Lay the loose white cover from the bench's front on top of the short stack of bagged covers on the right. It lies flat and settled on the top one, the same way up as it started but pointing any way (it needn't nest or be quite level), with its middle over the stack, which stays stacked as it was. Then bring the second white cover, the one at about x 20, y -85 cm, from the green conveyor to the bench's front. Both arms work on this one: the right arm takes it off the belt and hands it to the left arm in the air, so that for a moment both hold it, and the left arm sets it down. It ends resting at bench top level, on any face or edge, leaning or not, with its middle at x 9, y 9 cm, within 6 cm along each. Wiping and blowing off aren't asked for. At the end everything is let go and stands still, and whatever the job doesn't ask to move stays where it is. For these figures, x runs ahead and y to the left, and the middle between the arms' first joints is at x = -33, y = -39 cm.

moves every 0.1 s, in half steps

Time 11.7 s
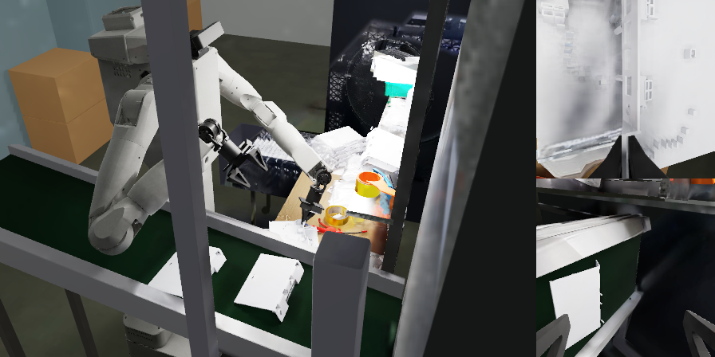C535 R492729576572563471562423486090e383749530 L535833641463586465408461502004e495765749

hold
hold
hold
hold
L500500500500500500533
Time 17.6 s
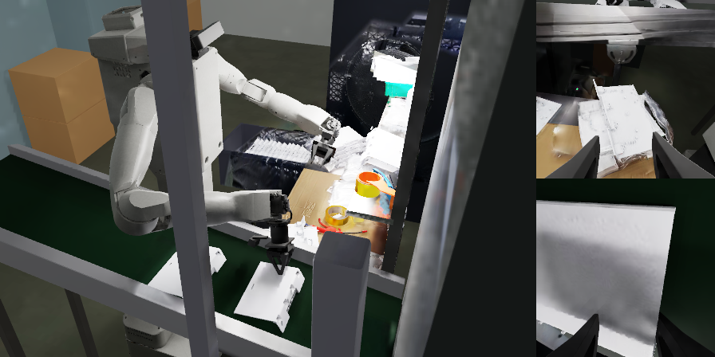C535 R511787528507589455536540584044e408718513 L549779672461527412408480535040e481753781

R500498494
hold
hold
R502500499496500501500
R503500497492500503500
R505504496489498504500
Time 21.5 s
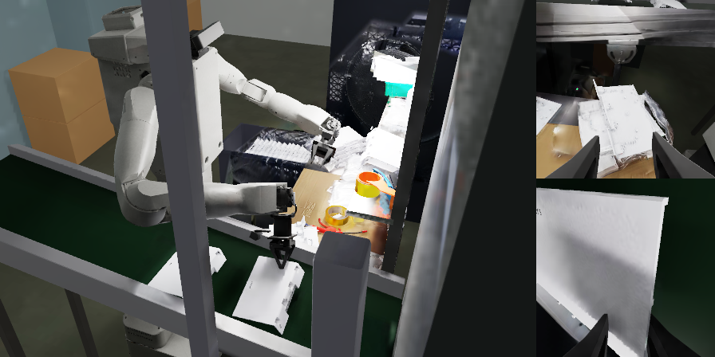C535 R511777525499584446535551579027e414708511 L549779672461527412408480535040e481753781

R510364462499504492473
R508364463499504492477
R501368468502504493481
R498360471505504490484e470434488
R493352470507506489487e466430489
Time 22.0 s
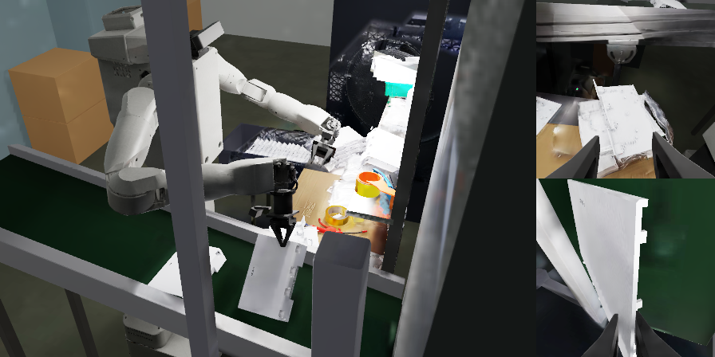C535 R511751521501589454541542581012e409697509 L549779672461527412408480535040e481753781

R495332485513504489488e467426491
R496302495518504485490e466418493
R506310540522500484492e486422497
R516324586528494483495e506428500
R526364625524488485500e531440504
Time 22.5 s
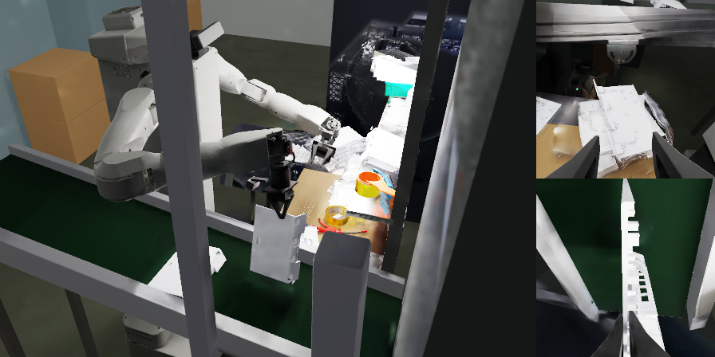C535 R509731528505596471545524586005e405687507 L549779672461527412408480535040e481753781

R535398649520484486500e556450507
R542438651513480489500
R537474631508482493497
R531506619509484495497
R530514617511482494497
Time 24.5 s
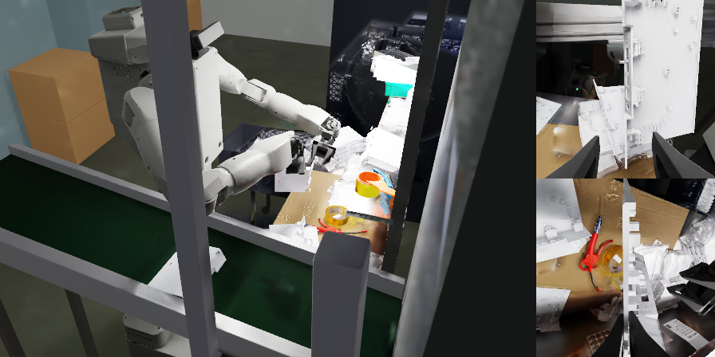C535 R528762635516583553503446584005e447713525 L549779672461527412408480535040e481753781

R512496487489498493497
R513492483489498493497
R513492483489498493497
R513490483489498493497
R511490483490498495497
R509490490494498496497
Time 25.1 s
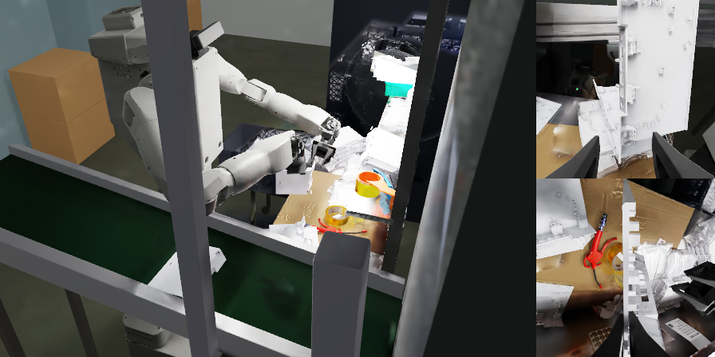C535 R529761633517585550502449586005e448713525 L549779672461527412408480535040e481753781

R506496493
hold
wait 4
L496508495
L493514492501498497500
L487532481502496495500
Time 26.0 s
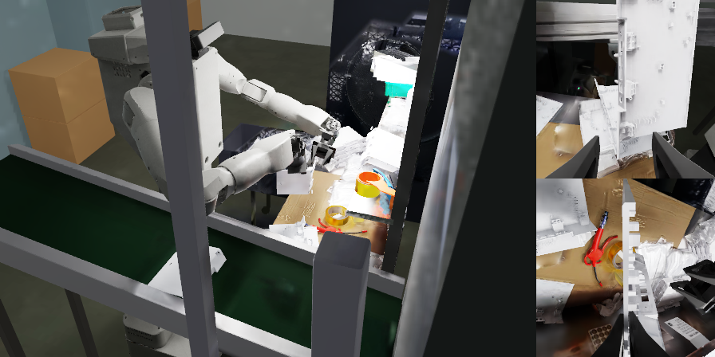C535 R530761633518585549501450586005e448713525 L549780672463528411407481533040e481754781

L479548472502496495500
L472552463501498496500
L466552455501498496500
L472538453
L477524455499500498500
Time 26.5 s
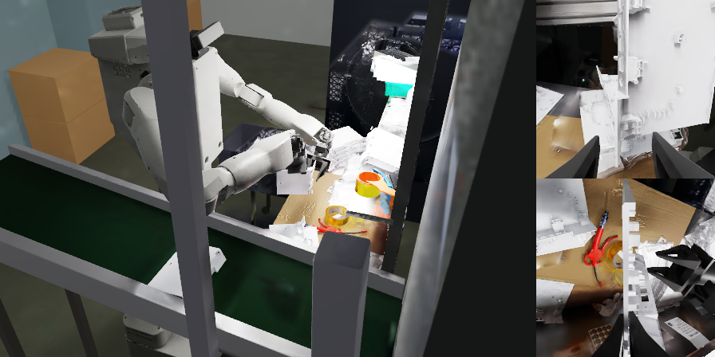C535 R530761633518585549501450586005e448713525 L545792666466531411406484530040e478758779

L484512461
L488506468
L493500481
L498498490
L500496494499500498460
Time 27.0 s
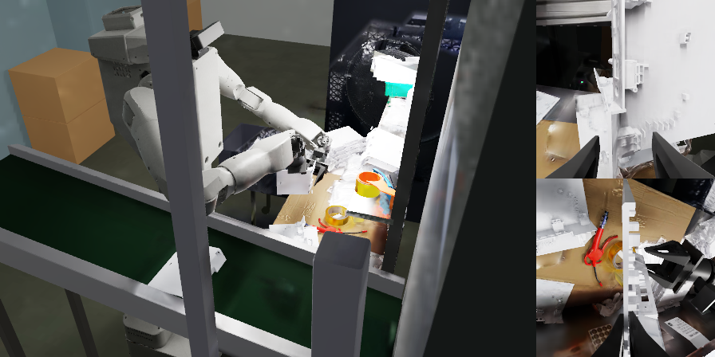C535 R530761633518585549501450586005e448713525 L542794660466531411406484530033e477761776

L500496494499500498460
L498498494500500500475
L494496496498502501495
L496496495
L496496495
L496496495
L496496495
L497496497
L497498497
L497498497
L497498497
L497498497
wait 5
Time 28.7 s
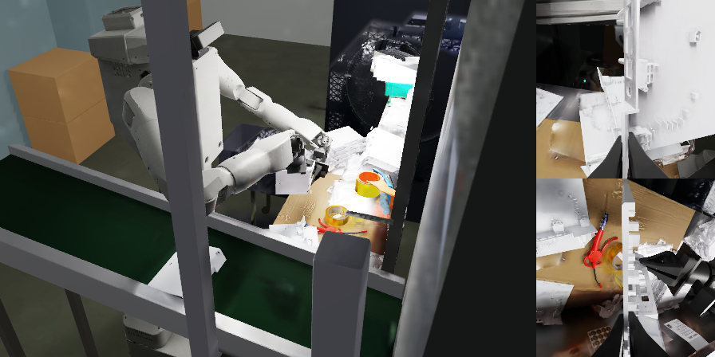C535 R529761633517585550500450586005e448713525 L543795660468532411405485529005e477761776

R502500499500502500540
R503500501500502500540
R495500504501498502540
R488500507501494502525 L517510511504494501497
R493500505500496500512 L515508512504496501497
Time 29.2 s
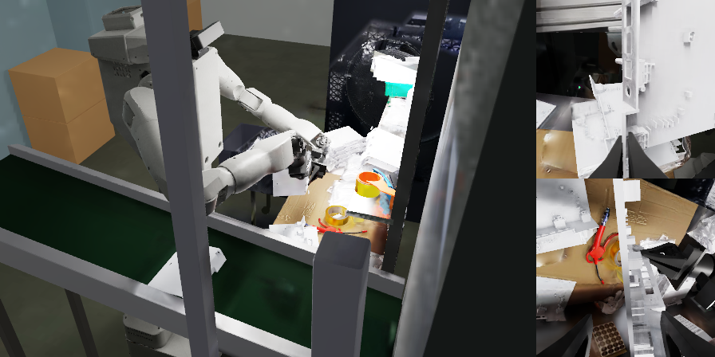C535 R530761632519585549502450587055e448713525 L540793658465529411406485532004e477761776

R495500504500498500505 L510506509
R496500501 L507504506
L503502503
L503500503
R499498498 L503506508
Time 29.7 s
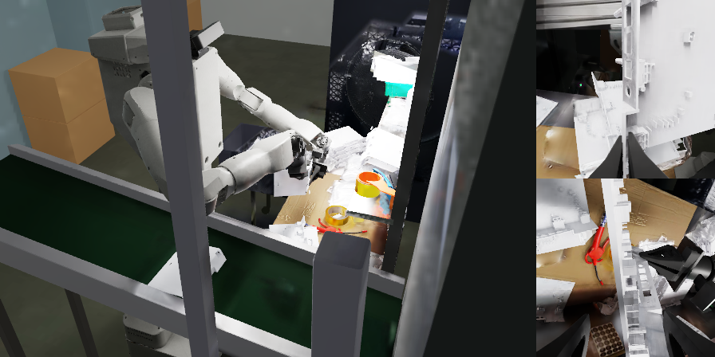C535 R530761633518585549501450587058e448713525 L541794659466530411406485531004e477761776

R497494497 L505512513
R497488492500500500506 L505528526
R498482488500500500506 L505538537
R498474482500502500510 L510548556506502500497
R498468477500502500508 L513556570513502502497
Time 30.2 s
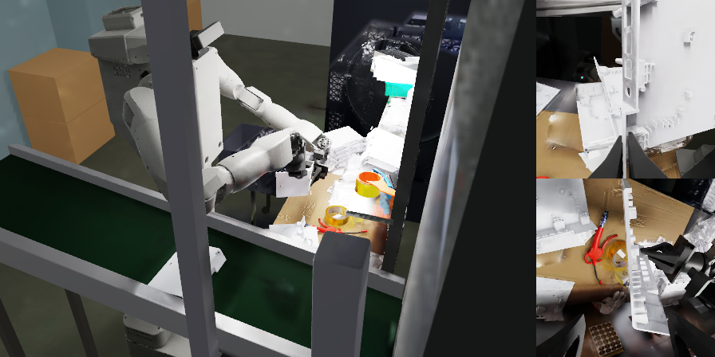C535 R529758631518585550501450586067e447711523 L543801667466532412406485531004e477760778

R496462476499500498513 L522554588525504499497
R496460476497500499509 L526552599533506498497
R496462476497500499512 L535548613540508498497
R496464478500502500508 L543542618542506498497
R495472481500502500509 L545546624545508496497
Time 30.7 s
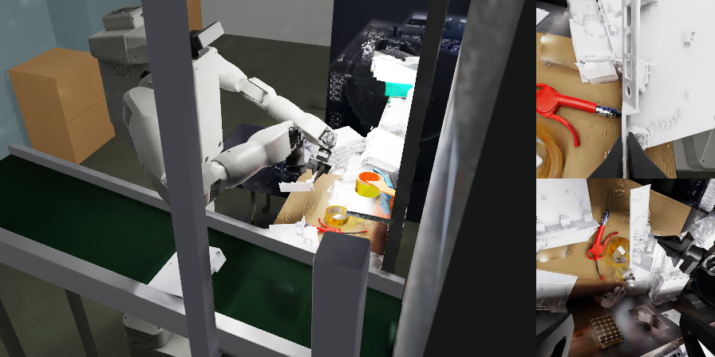C535 R527749627518585549501450587085e444707521 L550815693461558428408476530004e481752783

R496478482500500500505 L542548627548508497497e528468511
R498484488500500500505 L543548629548508497497e529474502
R501488491 L542550625546508498497
R501492496 L540548622544508499497
R501496496 L542546621544506499497
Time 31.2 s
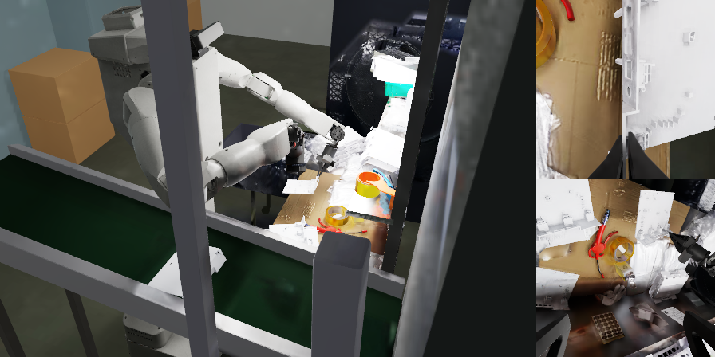C535 R527746625518585549501450587090e442705520 L559830725458582462410466525004e488746784

L539544613540506500497
Re499486498 L538542605538506499497
Re501484497 L533546586529506498497
R503496497 L526554565521506499497
L516560539509502501497e527514463
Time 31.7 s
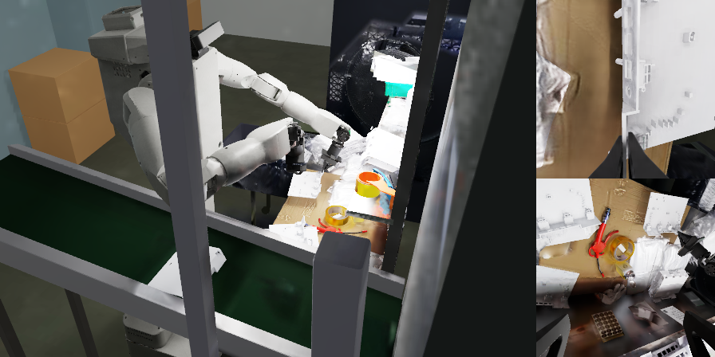C535 R527745625518585549500450587090e442703519 L567842750459590488410461519004e494746779

L513562523e525516459
L510548511
L510538503
L503532497
L499528492
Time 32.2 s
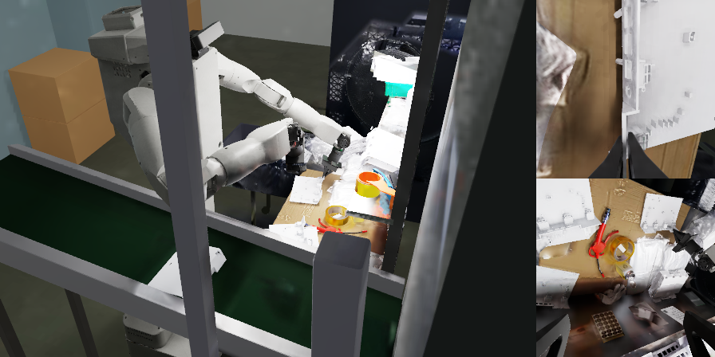C535 R527746625518585549501450587090e442703519 L569852754459590488410461518004e497749772

L496518489
Re502488499 L495508493
Re502488499 L498506494
L498506494
R502496499 L498506494
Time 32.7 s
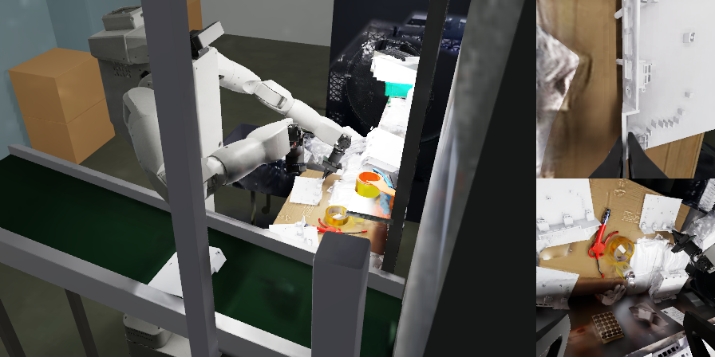C535 R527746625518585549501450587090e442702519 L569852754458590488410461518004e498750770

L496506495
L498506494
L498504494
L498504494
L499504496
L499504498
L499504496
L499504496
L499502496
L499502496
L499504498
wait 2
L499502496
hold
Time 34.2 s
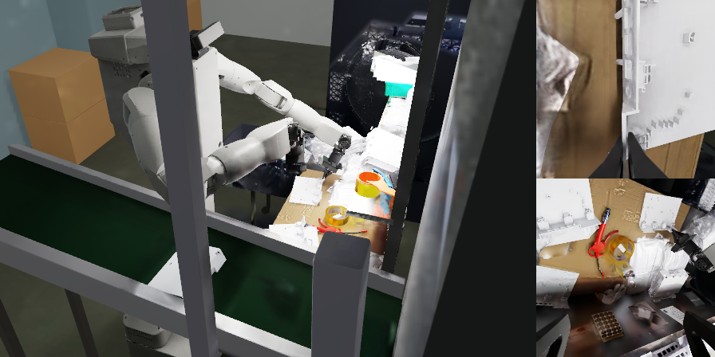C535 R527746625518585549500450587090e442701519 L569852754458590488410460519004e498750770

L499502498500500500527
L500504500500500500527
L498500501501500502520
L498494507
L502492512
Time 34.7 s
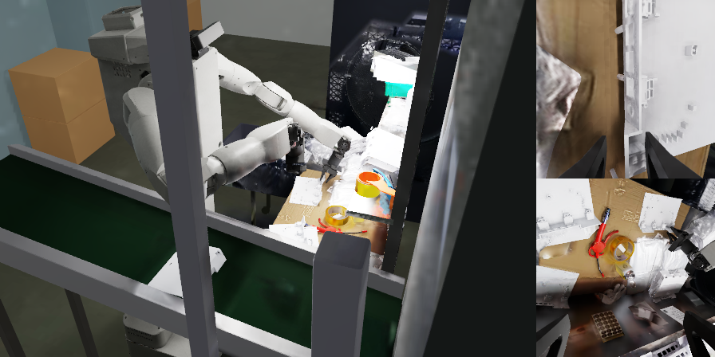C535 R527746625518585549500450587090e442701519 L568854751458590488410461520029e498751769

L503492509
L503494508
L505488507
L508482505
L515464507
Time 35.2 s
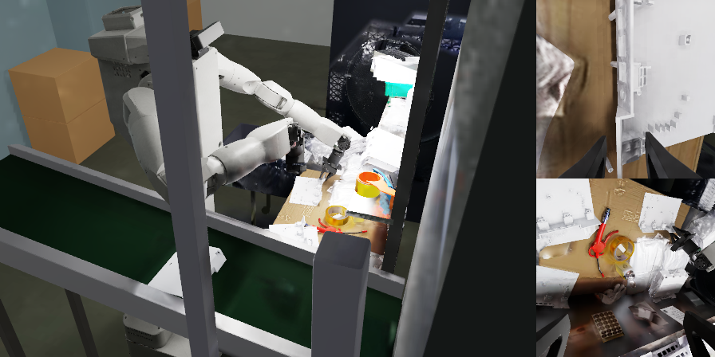C535 R527746625518585549500450587090e442701519 L568852754457590489411459519029e498749770

L524448506
L529424502499500498516
L529410504499500496516
L522416507499500498520
L516428509499500498512
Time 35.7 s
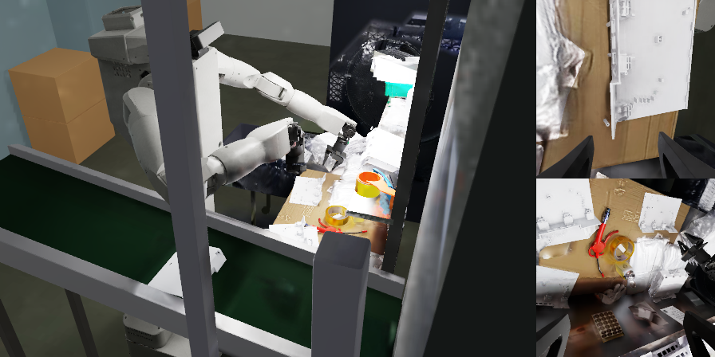C535 R527746625518585549500450587090e442701519 L573835755457590488410460519052e499742777

L511450502499500498511e507464525
L508466497500500500506e509470518
L508480499
L511486496
L502496495
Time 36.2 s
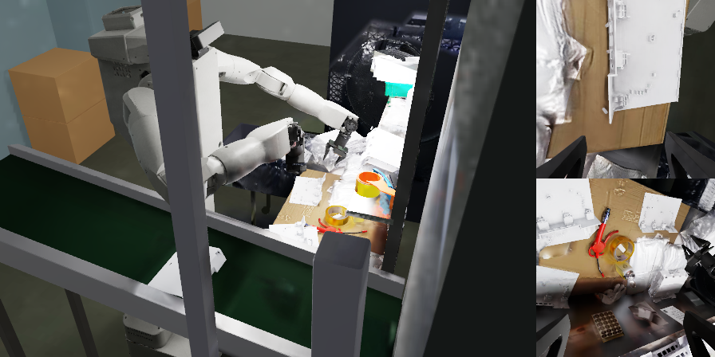C535 R527746625518585549500450587090e442701519 L574829755458590488410460519060e500738780

hold
hold
hold
hold
hold
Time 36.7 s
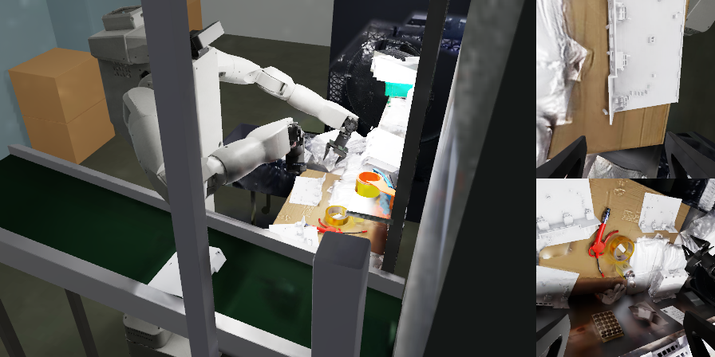C535 R527746625518585549500450587090e442701519 L574829755458590488410460519060e500738780

hold
hold
hold
hold
hold
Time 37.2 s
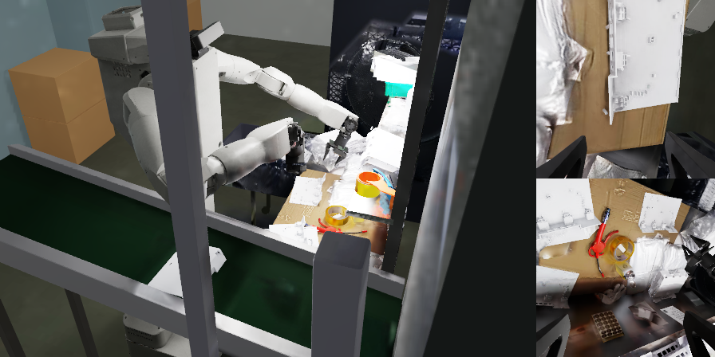C535 R527746625518585549500450587090e442701519 L574829755458590488410460519060e500738780

hold
hold
hold
hold
hold
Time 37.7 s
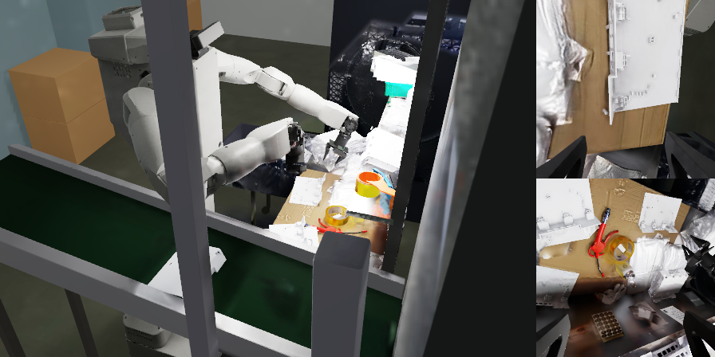C535 R527746625518585549500450587090e442701519 L574829755458590488410460519060e500738780

done
